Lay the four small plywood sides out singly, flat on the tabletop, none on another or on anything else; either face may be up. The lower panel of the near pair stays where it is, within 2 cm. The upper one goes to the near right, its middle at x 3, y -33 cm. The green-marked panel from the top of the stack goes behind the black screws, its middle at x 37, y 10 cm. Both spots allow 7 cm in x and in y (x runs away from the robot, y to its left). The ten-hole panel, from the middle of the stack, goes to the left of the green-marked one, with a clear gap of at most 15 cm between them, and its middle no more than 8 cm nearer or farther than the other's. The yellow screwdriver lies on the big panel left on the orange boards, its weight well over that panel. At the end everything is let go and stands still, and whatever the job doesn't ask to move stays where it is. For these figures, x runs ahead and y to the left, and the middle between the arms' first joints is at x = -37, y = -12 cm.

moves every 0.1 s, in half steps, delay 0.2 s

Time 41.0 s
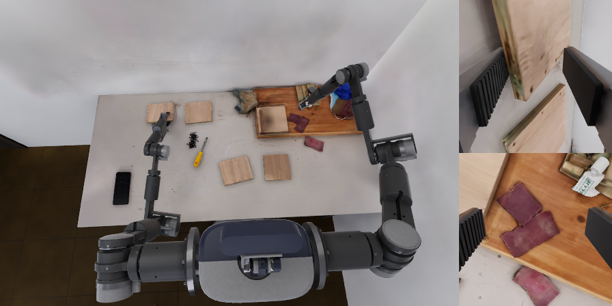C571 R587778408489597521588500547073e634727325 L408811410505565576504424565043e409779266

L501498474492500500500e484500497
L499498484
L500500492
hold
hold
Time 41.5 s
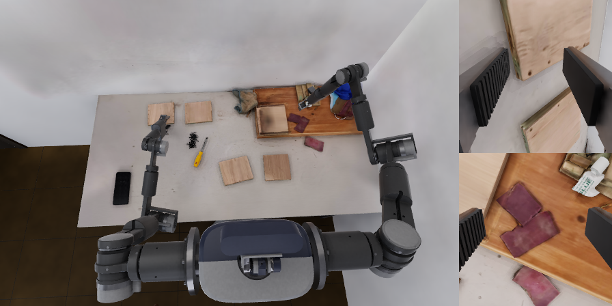C571 R587778408489597521588500547073e634727325 L408811404505573568504432573043e406778270

hold
L505478488498508504500
L509456476496514508500
L524440465493530514500
L536436452489544517500
L543456448487554523500
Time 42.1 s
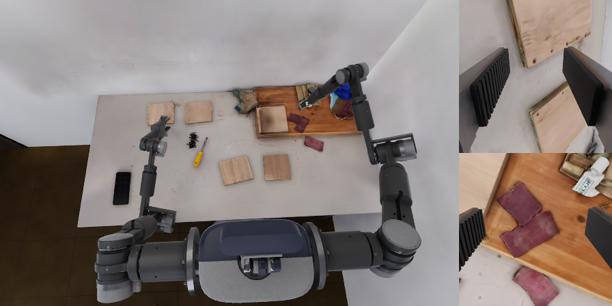C571 R587778408489597521588500547073e634727325 L410807400508576565513435575043e403777271

L549478448485560525500e460472538
L551488446485562527500e472470543
L555486449485564525500
L555488447485564527500
L553484449485562527500
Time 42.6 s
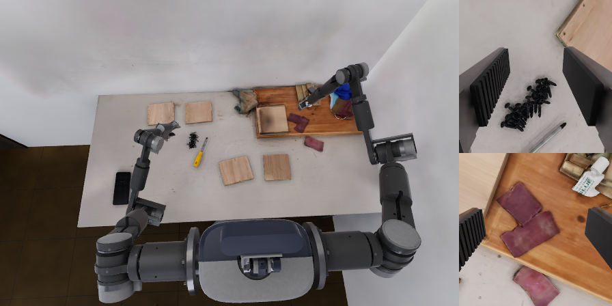C571 R587778408489597521588500547073e634727325 L426799383522588542569456557043e392769282

L555486449485562525500
L555484449485564527500e525460559
L555486447485564527500e539462560
L563486449485562523500
L558486451485560523500
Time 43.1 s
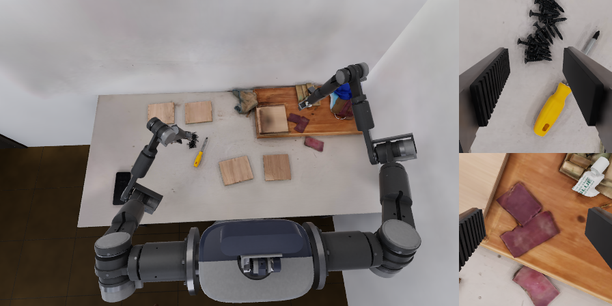C571 R587778408489597521588500547073e634727325 L440797367515598515598484510043e392758297

L552486455485556523500
L538490468489540517500
L525492483496524510500
L512494493498512504500
L506498498
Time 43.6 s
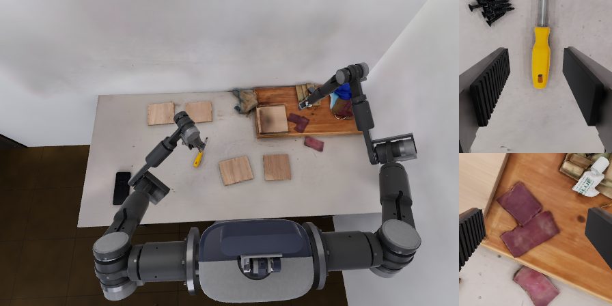C571 R587778408489597521588500547073e634727325 L451795356501600499595499468043e401750307

Le508504498
hold
hold
hold
hold
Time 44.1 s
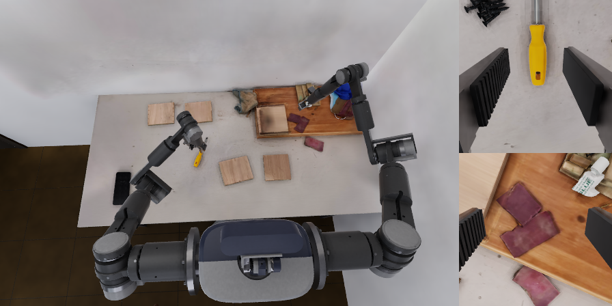C571 R587778408489597521588500547073e634727325 L452794356501600499594499467043e402750307

L498512496
L498524492
L495552482
L493574474
L493576474
L495566480
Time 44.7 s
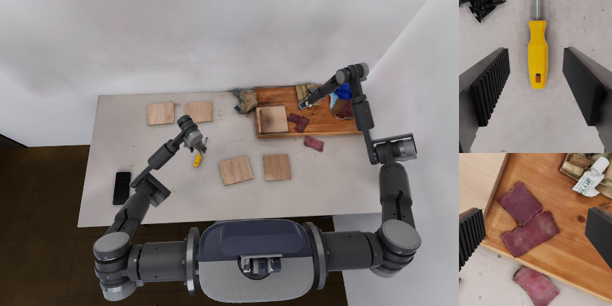C571 R587778408489597521588500547073e634727325 L451804353501600499594499467043e401754304

L497550488
L496540494e505522478
L498526498e507516484
L502518496
L500508498500498500460
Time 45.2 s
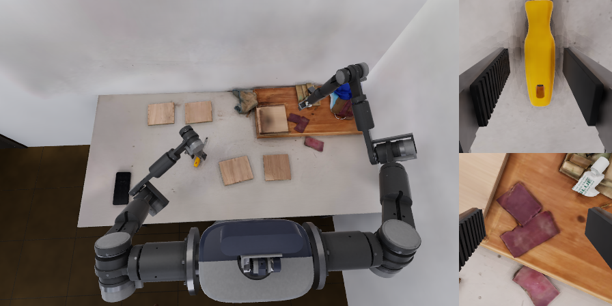C571 R587778408489597521588500547073e634727325 L450815351500600499594500467044e399760298

L500502498500498500460
L500500500500500500467
L500502500500500500476
L502484502500500500476
L506468502500500500476
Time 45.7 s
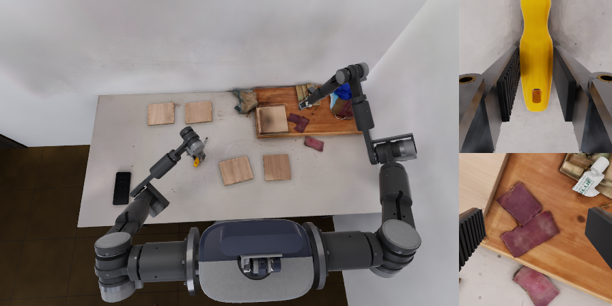C571 R587778408489597521588500547073e634727325 L450817351500600499594499467025e400761297

L512444507
L516424509
L513436511
L511458511
L506482504
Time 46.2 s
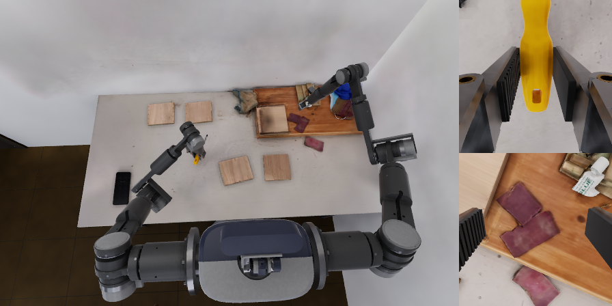C571 R587779408489597521588500547073e634727325 L452804351500600498595500467025e402757301

L502494502
hold
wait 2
L516498509500496498490
L529496515500494494490
L563490529501486486490
